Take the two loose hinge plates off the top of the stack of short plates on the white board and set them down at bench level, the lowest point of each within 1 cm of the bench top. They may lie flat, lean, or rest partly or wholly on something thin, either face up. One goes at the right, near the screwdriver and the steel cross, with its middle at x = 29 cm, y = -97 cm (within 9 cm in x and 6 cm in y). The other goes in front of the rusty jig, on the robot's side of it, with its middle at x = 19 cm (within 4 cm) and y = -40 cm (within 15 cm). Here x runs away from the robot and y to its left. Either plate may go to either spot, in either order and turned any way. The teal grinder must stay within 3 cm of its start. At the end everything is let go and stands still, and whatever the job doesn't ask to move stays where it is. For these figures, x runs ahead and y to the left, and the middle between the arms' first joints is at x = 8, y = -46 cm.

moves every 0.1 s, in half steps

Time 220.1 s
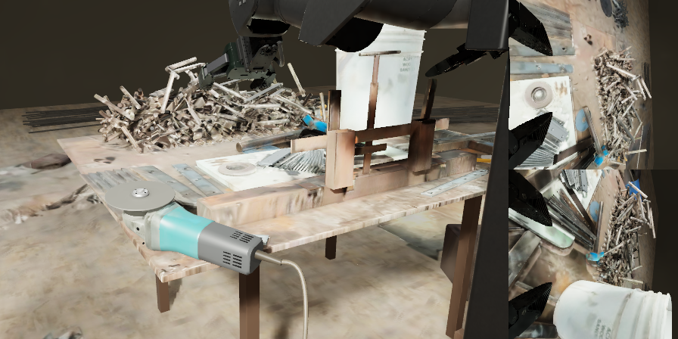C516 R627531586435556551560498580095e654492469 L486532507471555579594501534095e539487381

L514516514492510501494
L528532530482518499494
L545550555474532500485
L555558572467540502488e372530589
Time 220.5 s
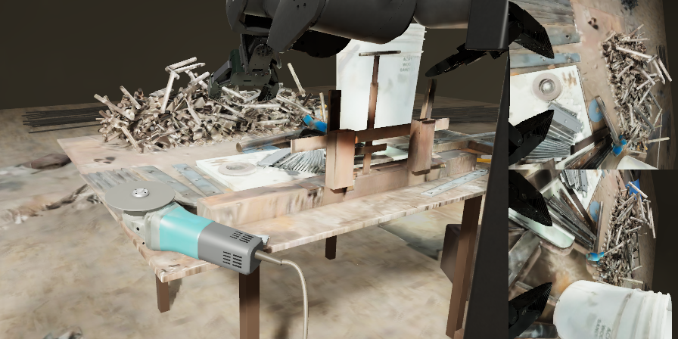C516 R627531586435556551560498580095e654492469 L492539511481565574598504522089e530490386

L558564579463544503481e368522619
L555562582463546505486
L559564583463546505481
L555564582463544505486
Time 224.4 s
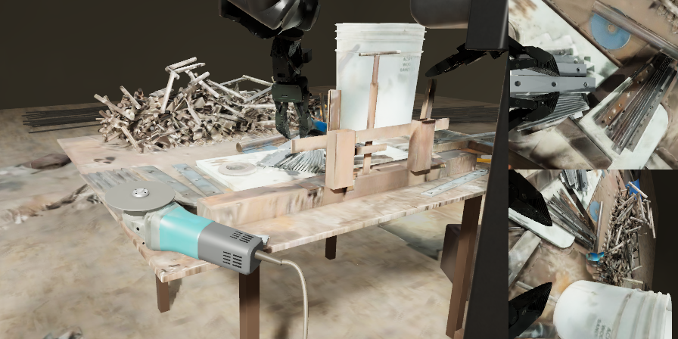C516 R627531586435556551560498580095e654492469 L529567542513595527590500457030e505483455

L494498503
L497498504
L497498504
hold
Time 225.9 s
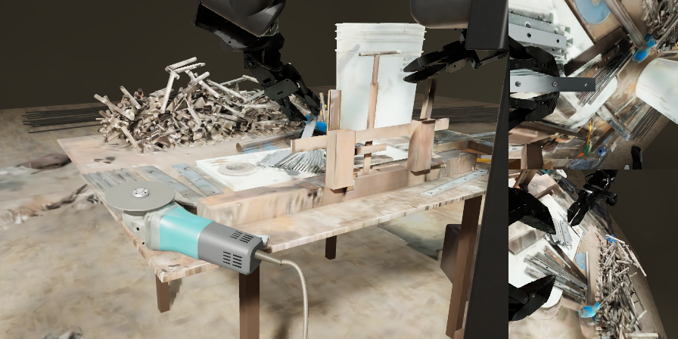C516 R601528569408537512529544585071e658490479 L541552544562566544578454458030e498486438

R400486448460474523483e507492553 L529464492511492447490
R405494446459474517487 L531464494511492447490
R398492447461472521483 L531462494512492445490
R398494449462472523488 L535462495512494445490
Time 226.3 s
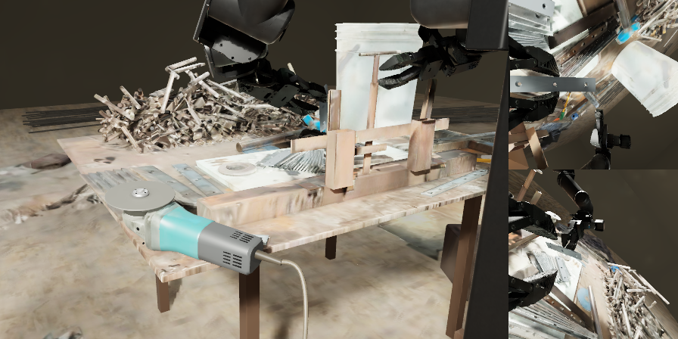C516 R582526557404522485505570571053e656490489 L548542543579533551557431455030e502489433

R407500455467474522491 L535462497512494445490
R417500460471476520500e470494558 L535460497514492445490
R434502469477482517500e479490552 L533464497511492449490
R455508478484486510500 L531468496509494453490e530508516
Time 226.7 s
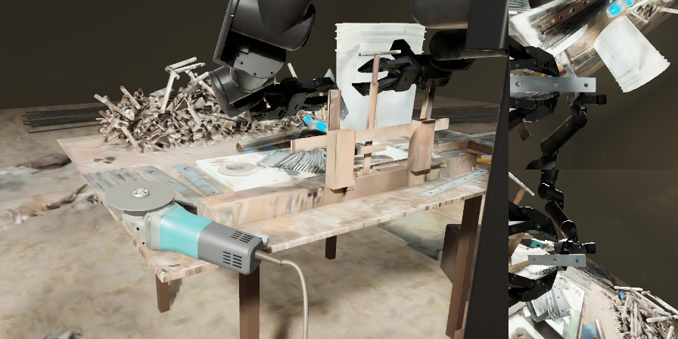C516 R568526550405505469486581556047e650489499 L554535542583500556534420450030e509492433

R477504491491492505500 L524474499507496463490e520502519
R490498499 L521484497506498475490
R498498502e511494510 L512490500504500486490
Re511494508 L506496501
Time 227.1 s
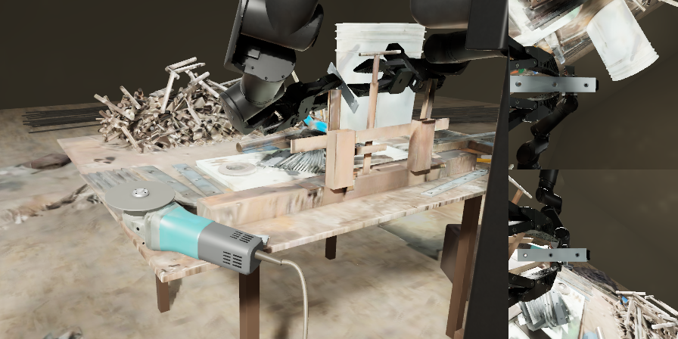C516 R565526549406501466482583553047e649489502 L558530542580481557518417447030e512493436

R502504500
hold
hold
hold
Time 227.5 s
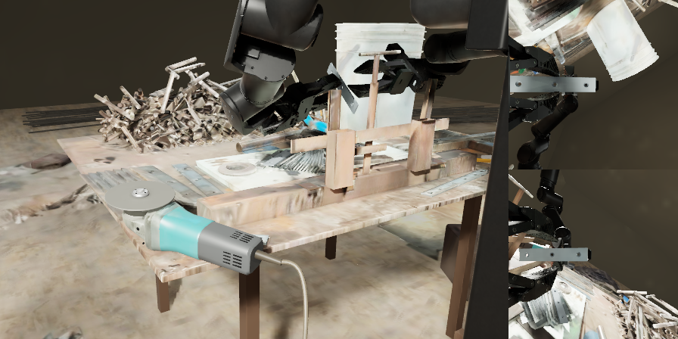C516 R565527549406502466483583553047e649488502 L558531542580481557518417447030e512493436

hold
hold
hold
hold
R479502491
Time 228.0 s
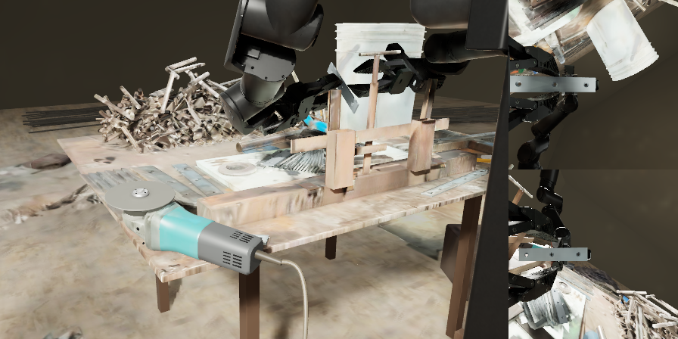C516 R565527549406502466483583553047e649488502 L558530542580481557518417447030e512493436

R458504484
R452500479
R460498482
R477498491502500502471
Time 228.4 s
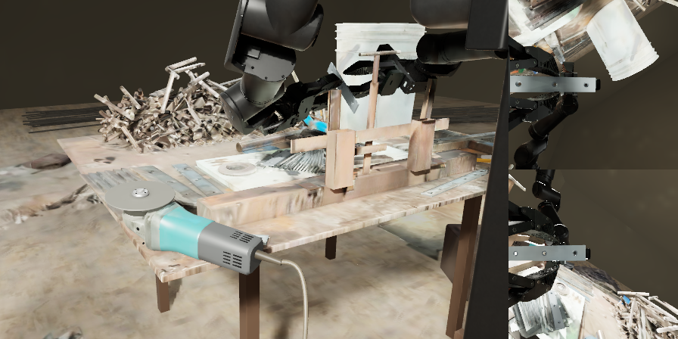C516 R557528546406502466483583553044e646490500 L558530542580481557518417447030e512493436

R491498495502500502471e506498503
R498500498500500500478e509496505
R503504496500498498489
R502504498500500498489
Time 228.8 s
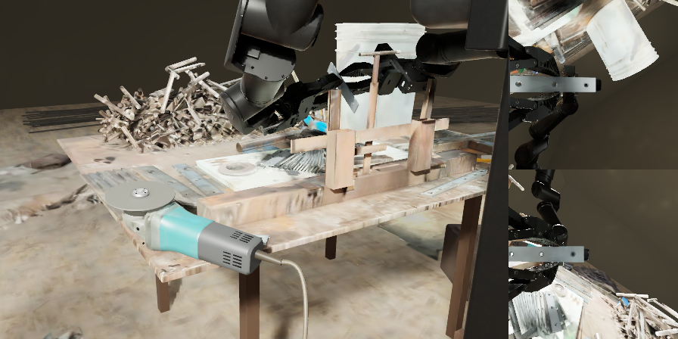C516 R556527546406502466482583554030e647490501 L558530542580481557518417447030e512493436

R500504498500500498489
hold
hold
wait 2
L500500500500498500516
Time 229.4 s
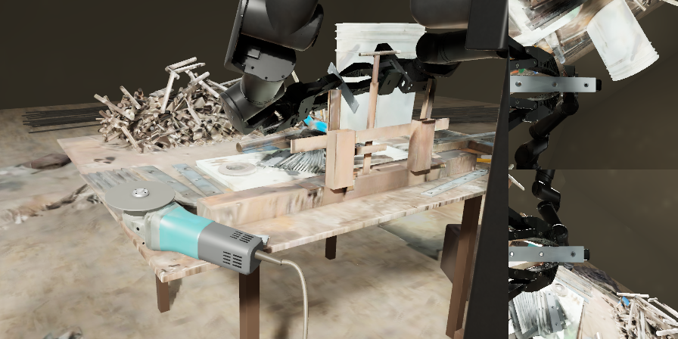C516 R556527546406502466483583554030e647490501 L558530542580481557518417447031e512493436

L500500502500498500516
L498498500500500500512
R500494500 L498504500500500500505
R500494500 L500504498
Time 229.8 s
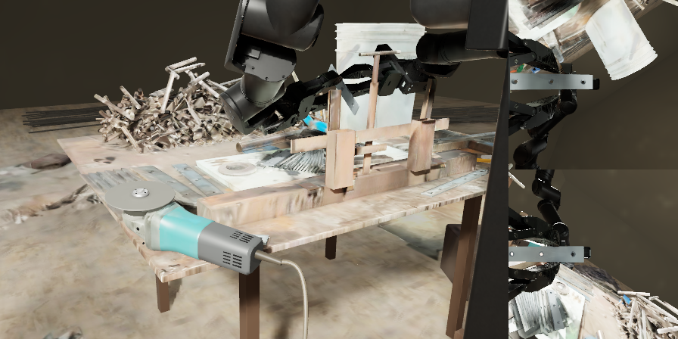C516 R556528546406503466484583554030e647490501 L558530542580480557518417446043e513493436

R500494500 L500506498
R500496502
hold
hold
R520506505505496495490 L490512499496502512500
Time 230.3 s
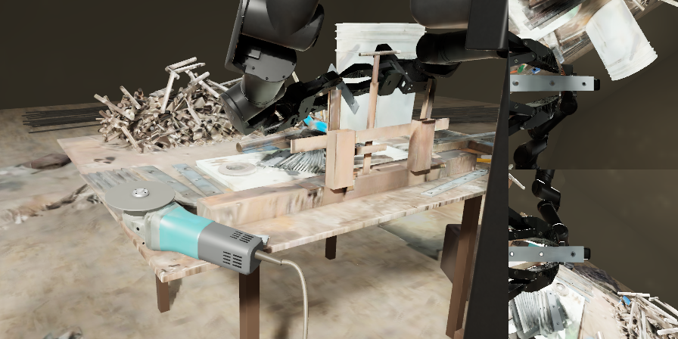C516 R557528545406503465483583554030e648489501 L558531542580482557519417447044e512493436

R537516509512492488490 L480522499493502523500
R562528519521490477490 L464530499490504539500
R578534523526486471490 L458538498489506549500
R591540525529484468490 L452540499489508553500
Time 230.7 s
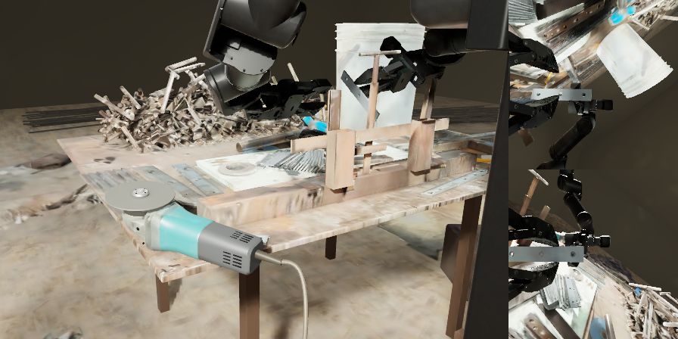C516 R570534549411524460492576564030e655485505 L551539542582511556542422454044e504490432

R596542523529482468490 L452540497489508553500
R596540523529482468490 L452538499488508555500
R598544524529484466490 L454540498488508555500
R598544524531484466490 L454538500488508555500
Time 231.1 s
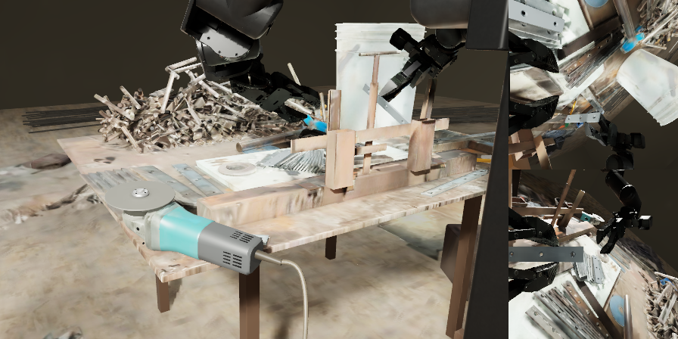C516 R589542554425552458499562579030e665478509 L540549541573548549568439459044e496486433

R598544524531482466490 L454540500489508553500
R598544522529482466490 L453538502489508553500
R598542524529484466490 L454540500486508555500
R598542524529484466490 L454538500486508555500
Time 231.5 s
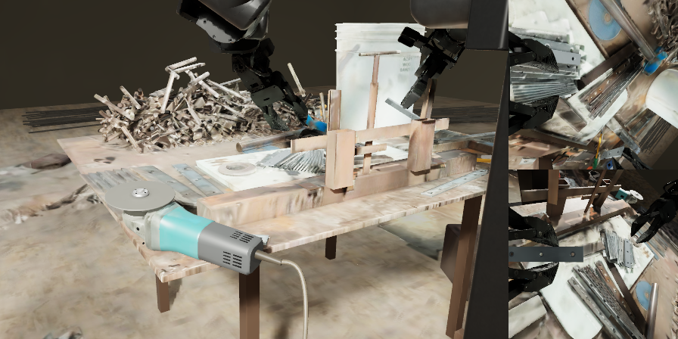C516 R608551560445576465502543590030e673472510 L529560540549578539585466461044e493483439

R598544522529484466490 L459536504489508553500
R598544520529482466490 L463536503489508549500
R598542520527482465490 L467532502490508545500
R598542520527484465490 L472526500491506535500
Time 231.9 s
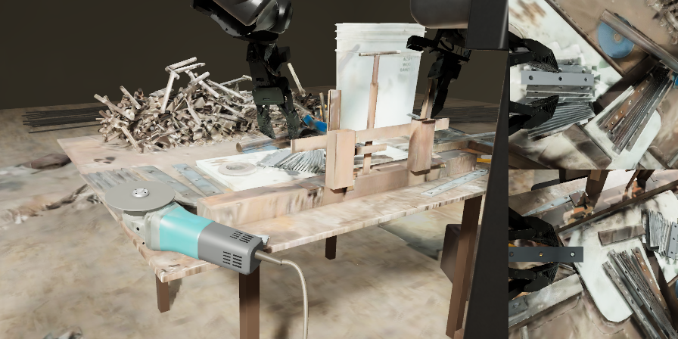C516 R625558565467591476499525597030e679467509 L521567540523592531591491459044e495481447

R598542522529484468490 L482520501492504525500
R595542517527482467490 L488512500496502514500
R595540515527484467490
R573540512522486475490
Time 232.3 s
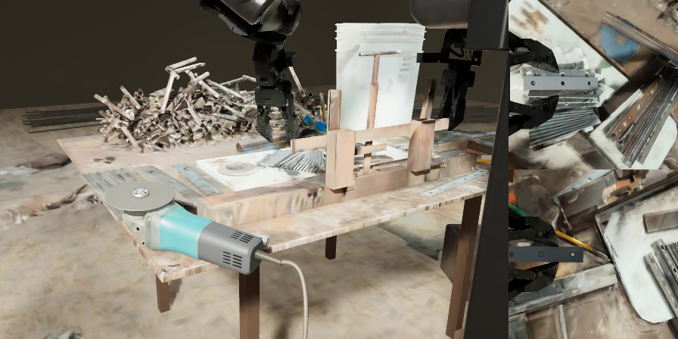C516 R644566570490599494491505599030e684463507 L519569540514595528590500457044e497481451

R558542506515490480490
R532546502508494489490
R512550498 Le489490505
R500530500 Le491492505
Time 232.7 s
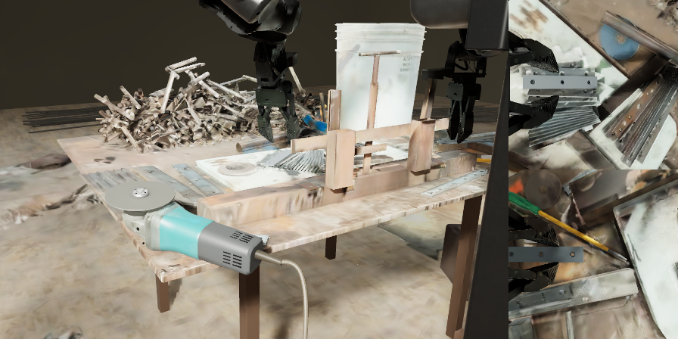C516 R652576570500600500487500599030e683465506 L519569540513595528590500457044e496480451

R497508504 L494498501
R497498508
R499500506 L504500499
R501500504 L504500499
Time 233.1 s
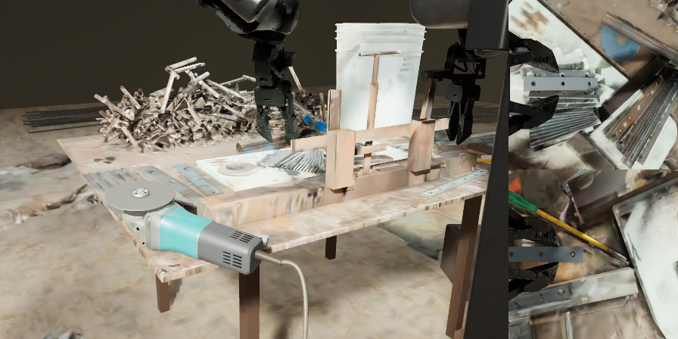C516 R651576571500600500487500599030e683465506 L518569540513595528590500457044e496480451

hold
hold
hold
hold
R500522500
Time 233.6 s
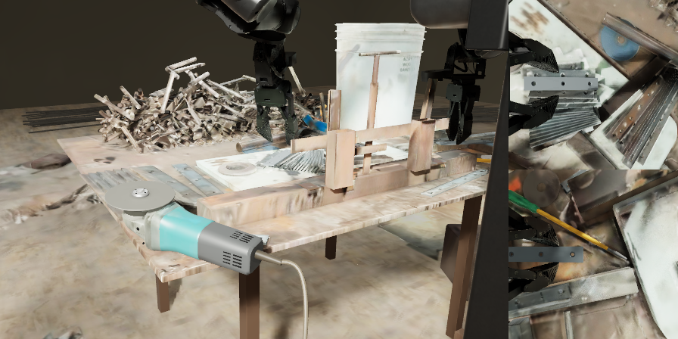C516 R652577571500600501486499599030e682466506 L518569540513595528590500457044e496480451

R500544500
R496548497
R496536499
R495518503
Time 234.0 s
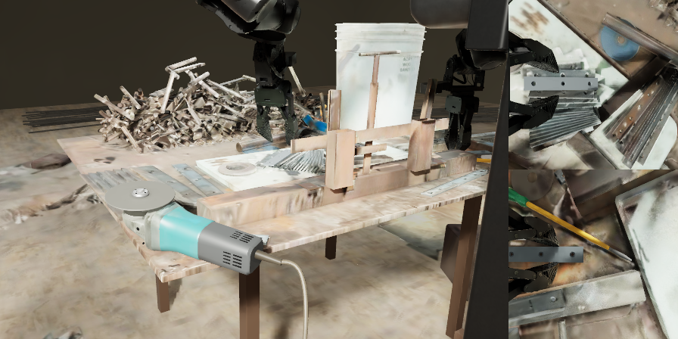C516 R652584571500600500487500599030e679469507 L518569540513595528590500457044e496480451

R498506502
hold
hold
hold
R500498500500500500517
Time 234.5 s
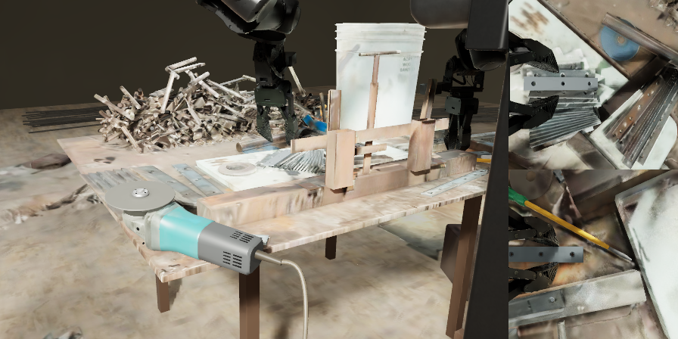C516 R651585571500600500487499599030e678470507 L518569540513595528590500457044e496480451

R500498500500500500517
R500498500500500500514
R500498500500500500506
R500478500
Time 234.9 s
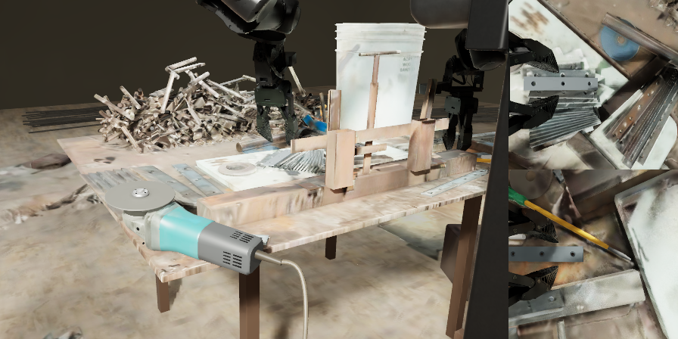C516 R651584571499600501487499599045e679469507 L518569540513595528590500457044e496480451

R500458500
R504438501
R504432499
R504438499
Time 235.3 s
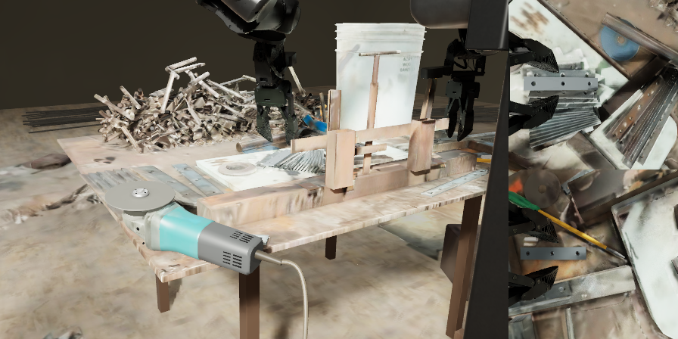C516 R651574572499600501487499599045e684464507 L518569540513595528590500457044e496480451

R504448499
R505472497
R505492497
R503502494
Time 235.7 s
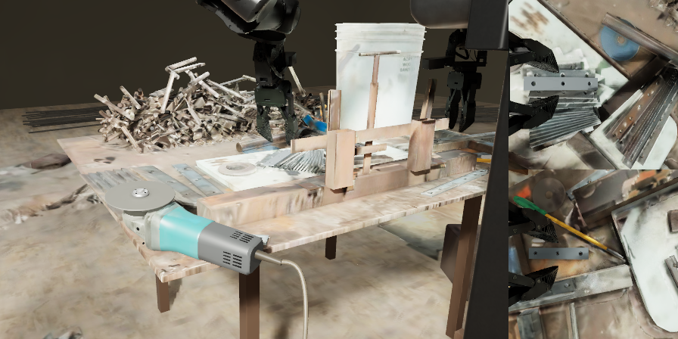C516 R651567572499600501486499599045e687460507 L518569540513595528590500457044e496480451

hold
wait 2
L501516506
L501532510
L503538506
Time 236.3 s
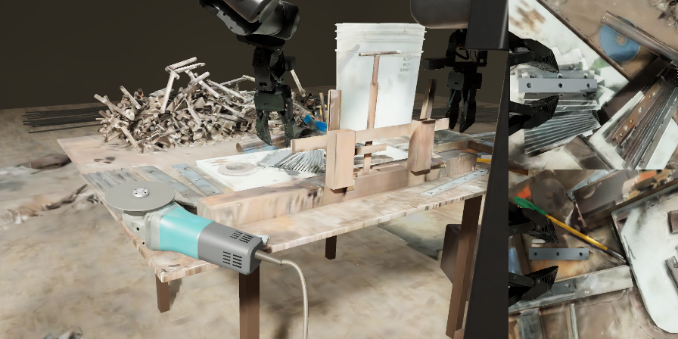C516 R651567571500600501486499599045e687460506 L518572541513595529590501457044e497480452

L505534505
L505528505
L505524505
L506512503498500500475
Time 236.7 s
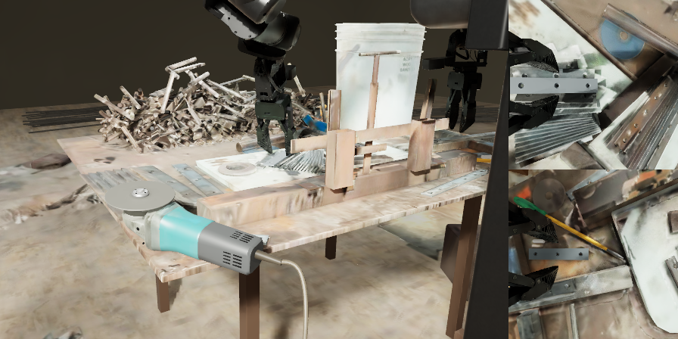C516 R651567571499600501486499599045e687460506 L519578543513595528590500457041e500480454

L504504501500500500475
L504500501500500500480
L502502498500500500489
L500502500500500500489
L500502500500500500489
L500488498
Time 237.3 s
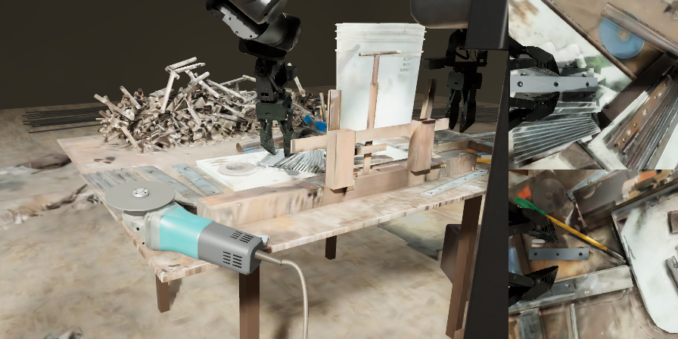C516 R651567571499600501486499599045e687460506 L519578543513595528590500457030e500480454

L500474498
L487460490
L474454480
L465460473
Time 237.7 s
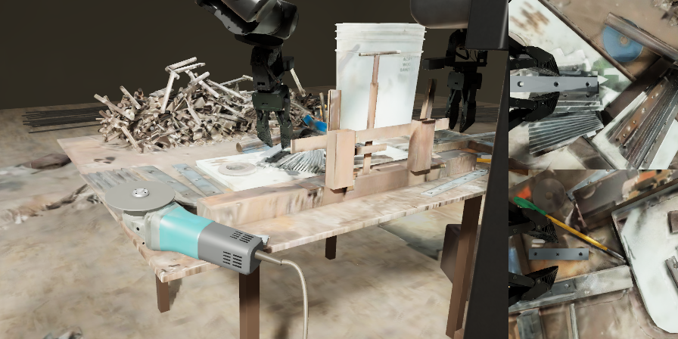C516 R651567571499600501486499599045e687460506 L516571539513595528590500457030e495479451

L468468471
L482482483e472488484
L495492495e486492498
L499496504
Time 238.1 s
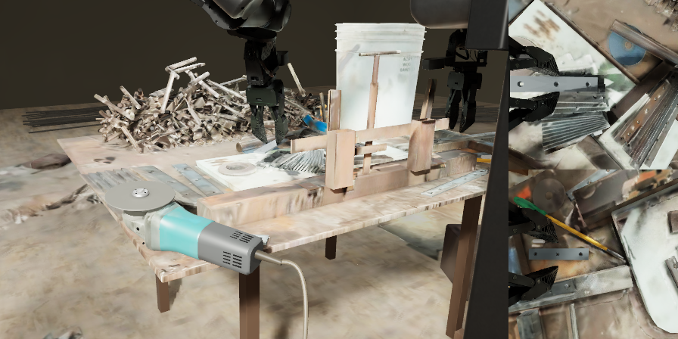C516 R651567571499600501486499599045e687460506 L513568536513595528590500457030e490478447

L499496504
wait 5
L489500476500502500490
L480498453500504500490
L467502417498506500490
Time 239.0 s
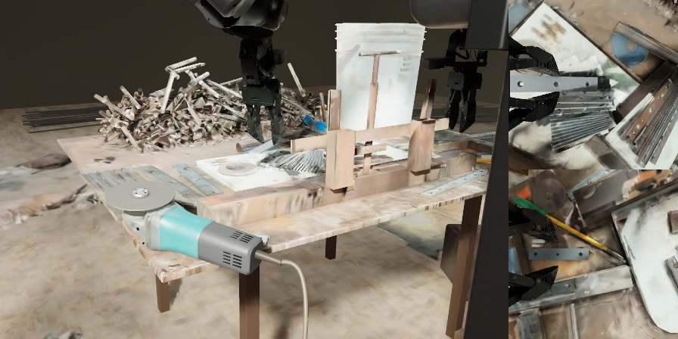C516 R651567571499600501486499599045e687460506 L511567532513595528590501456030e488478443

L464500398498510500490
L455500387498510500490
L456498383500510500490
L456500379498512500490
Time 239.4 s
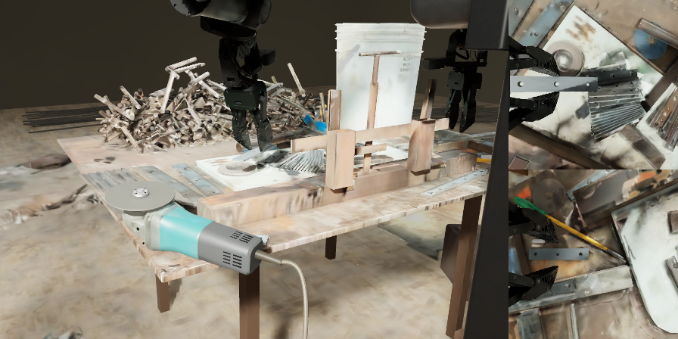C516 R651567571499600501486499599045e687460506 L501566509516595527586501449030e476471421

L456498379498512500490
L463498378498510500490
L469502373498510500490
L488502371498514500490
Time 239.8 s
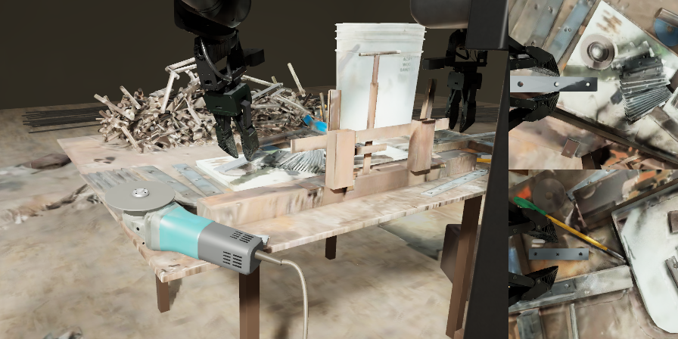C516 R651567571499600501486499599045e687460506 L494565485518595526581501442030e469458402

L502502369498518502490
L530504371496520499490
L544504373496522499490
L557502379498522498490
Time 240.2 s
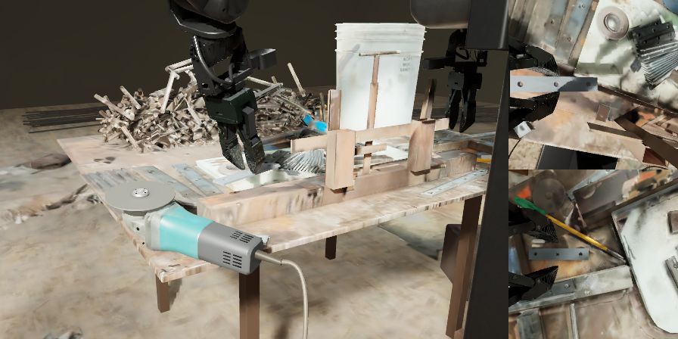C516 R651567571499600501486499599045e687460506 L499565462521595524571502430030e466444391

L563504380496522497490
L579510394496524499490
L592512408498524500490
L605520460498518498490
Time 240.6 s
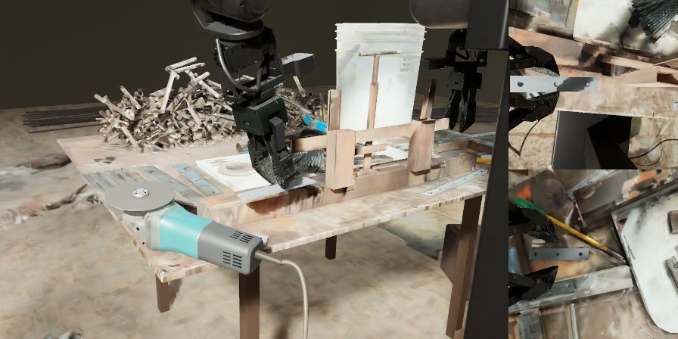C516 R651567571499600501486499599045e687460506 L514567444523595519559502419030e467441387

L604530505496514497490
L590538535501510496490
L565546529501508496490e540586506
L529558512e536564501
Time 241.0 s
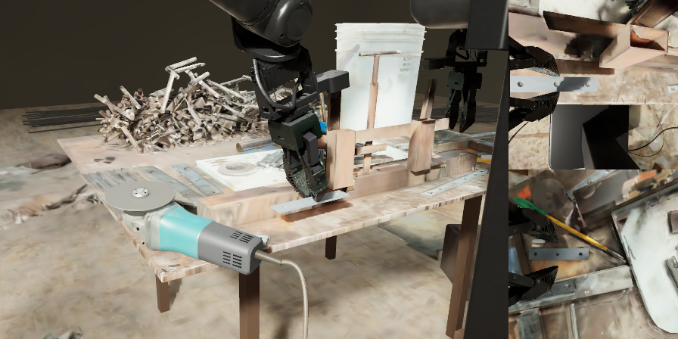C516 R651567571499600501486499599045e687460506 L529575449526595517552501415030e473457389

L514564500
L501554494
L503540496
L502520498
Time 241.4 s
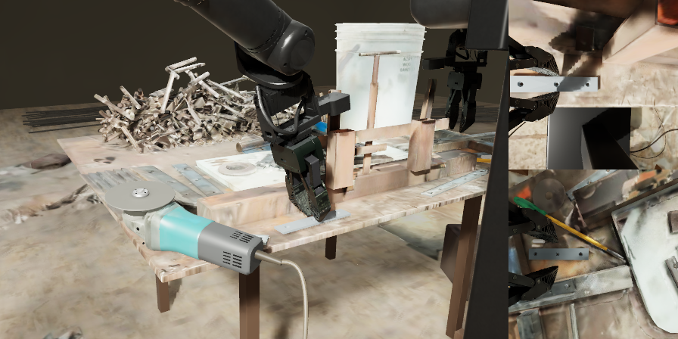C516 R651567571499600501486499599045e687460506 L529584448526595517553500415030e477463389

L502508498
hold
hold
L502500500500500500517
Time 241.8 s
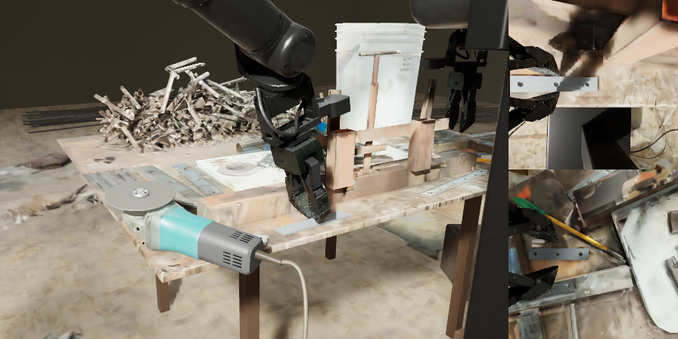C516 R651567571499600501486499599045e687460506 L529585448526595516553500415031e477463389

L502500500500500500517
L500500498500500500514
L500500498500500500506
L501478496
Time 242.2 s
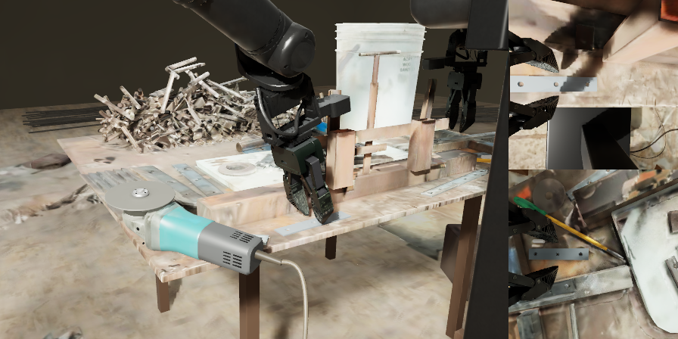C516 R651567571499600501486499599045e687460506 L530584448526595516553500415045e477463389

L499458496
L497440494
L495432493
L497436495
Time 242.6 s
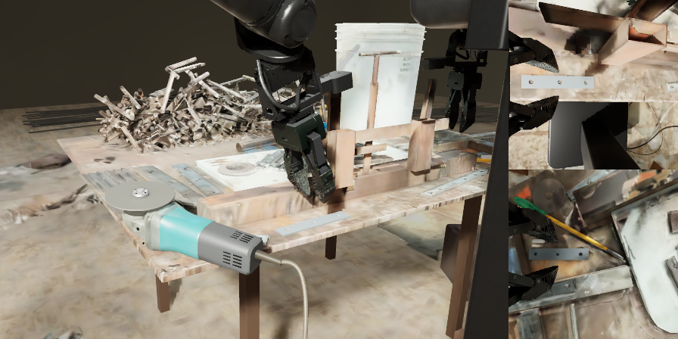C516 R651567571499600501486499599045e687460506 L530574447526595516553500415045e474457388

L497446495
L496472497
L498492500
L498500500
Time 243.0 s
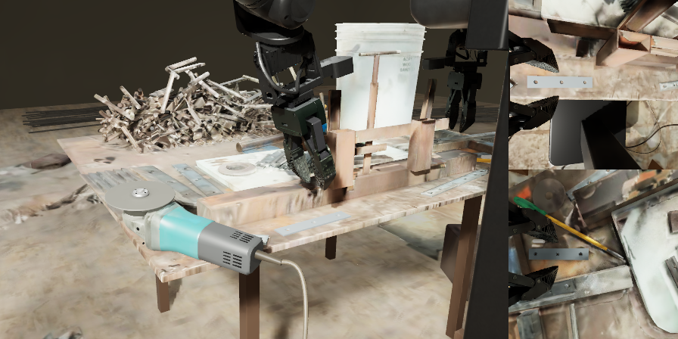C516 R651567571499600501486499599045e687460506 L529567447526595517553500415045e472453387

hold
hold
hold
hold
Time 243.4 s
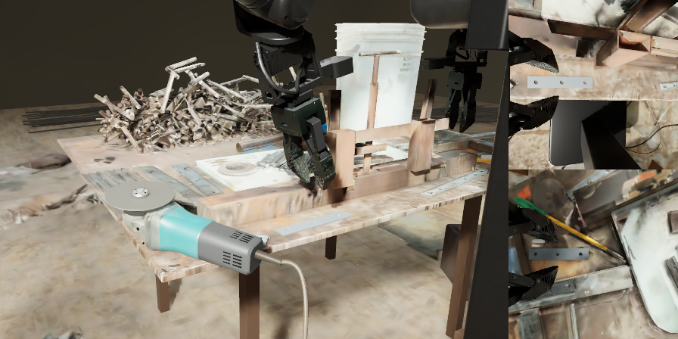C516 R651567571499600501486499599045e687460506 L529567447526595517553500415045e472453387

hold
hold
hold
hold
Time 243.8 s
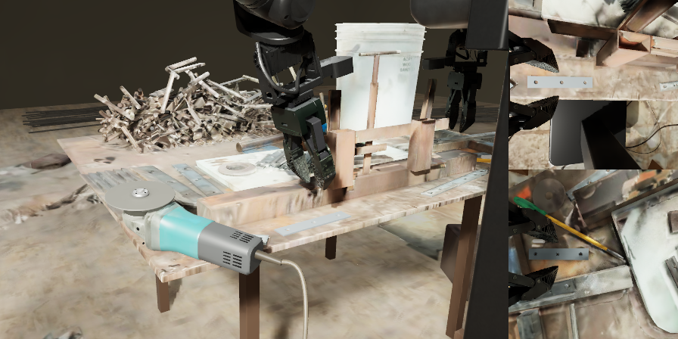C516 R651567571499600501486499599045e687460506 L529567447526595517553500415045e472453387

hold
hold
hold
hold
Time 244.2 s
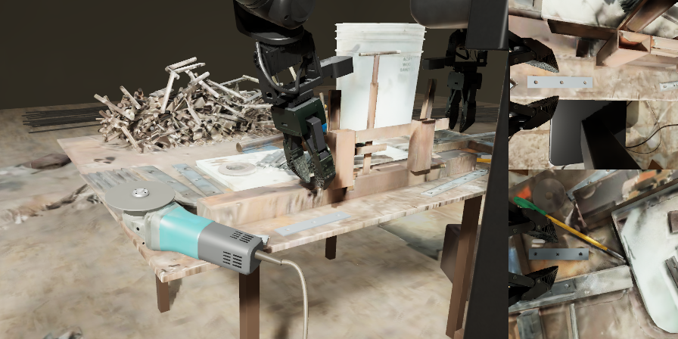C516 R651567571499600501486499599045e687460506 L529567447526595517553500415045e472453387

done
